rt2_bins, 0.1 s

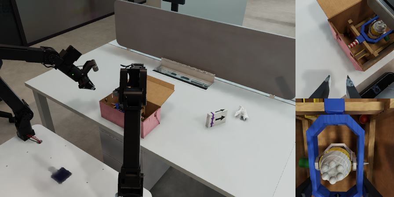R 354 -17 59, 0 28 -96, 100 -2 -1, 60. L 303 170 153, 52 -37 -77, -58 -81 0, 21. Camera -411 -663 833, 67 48 -57, 58 -81 0

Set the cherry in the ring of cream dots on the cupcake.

0 128 127 133 128 128 128 115 128 128 128 128 128 128 192
